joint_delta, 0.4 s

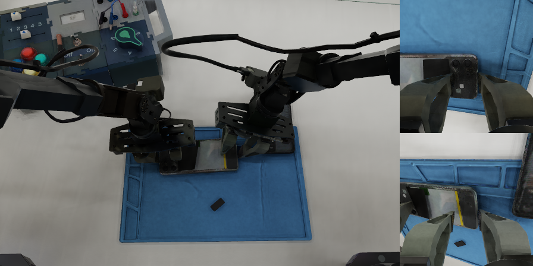R joints 20 28 29 35 40 -5, 295 -81 27, -17 36 -92, -8 -93 -35, 32. L joints -35 25 32 -16 27 -22, 288 53 19, 1 -17 -98, 0 98 -17, 32. Camera -6 -10 715, 45 -1 -89, -1 -100 0

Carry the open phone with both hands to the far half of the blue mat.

R496502508515491480498 L503500504481486531498
